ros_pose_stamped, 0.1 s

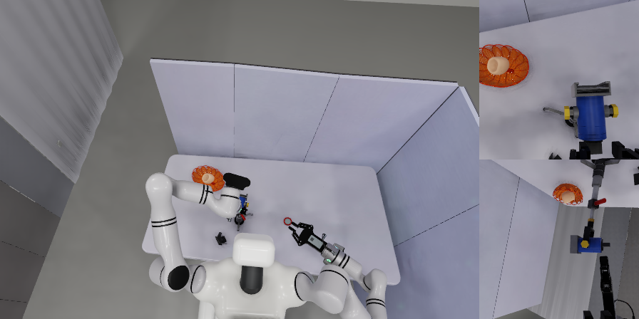R 224 -158 333, 56 83 -1, -82 54 -19, 14. L 294 57 276, 25 -7 -97, -25 -97 0, 34. Camera -119 42 1399, 50 1 -86, 6 -100 2
right_pose: {position: {x: 0.2239, y: -0.1577, z: 0.3332}, orientation: {x: -0.394, y: 0.592, z: 0.270, w: 0.650}}
right_gripper: {position: 0.0137}
left_pose: {position: {x: 0.2935, y: 0.0573, z: 0.2758}, orientation: {x: 0.984, y: -0.124, z: 0.130, w: 0.017}}
left_gripper: {position: 0.0339}

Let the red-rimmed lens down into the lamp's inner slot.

right_pose: {position: {x: 0.2239, y: -0.1576, z: 0.3330}, orientation: {x: -0.394, y: 0.592, z: 0.270, w: 0.650}}
right_gripper: {position: 0.0139}
left_pose: {position: {x: 0.2924, y: 0.0596, z: 0.2838}, orientation: {x: 0.984, y: -0.123, z: 0.131, w: 0.016}}
left_gripper: {position: 0.0348}
